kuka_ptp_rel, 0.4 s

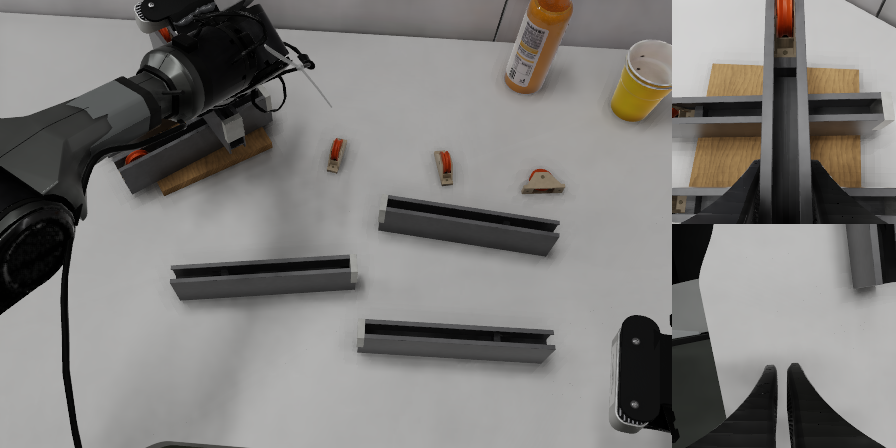R joints -8 71 -33 16 59 -98, 170 -271 106, 2 27 -96, 99 -13 -2, 4. L joints -29 128 -105 41 63 -84, 494 179 103, 43 40 -81, 64 -77 -5, 21. Camera 25 -23 687, 47 5 -88, 10 -100 0

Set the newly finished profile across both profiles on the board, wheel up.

R: GRIP(3.8)
L: PTP_REL {A1 0.04, A2 0.32, A3 0.25, A4 -0.04, A5 -0.28, A6 -0.21}
L: GRIP(0.0)
